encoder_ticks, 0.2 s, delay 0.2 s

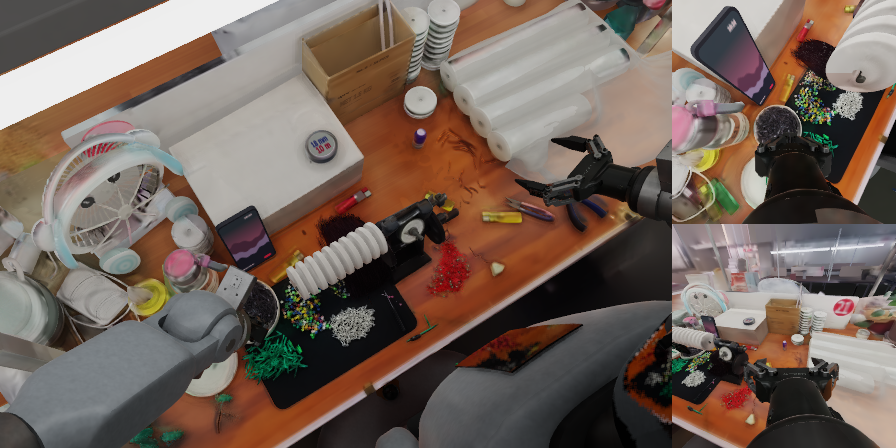R joints -120 73 71 135 21 -32 -38, 305 -332 194, 80 24 -56, 28 -96 -2, 102. L joints -31 -36 116 -114 -83 30 -8, 346 198 19, 14 -21 -97, -84 -54 0, 4. Camera 113 169 996, 31 -18 -93, -52 -86 0
683,2882,2857,3589,2286,1685,1617,102,1700,1635,3365,753,1101,2388,1952,4

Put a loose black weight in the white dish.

683,2882,2857,3589,2286,1685,1617,102,1648,1628,3403,735,1080,2385,1957,0
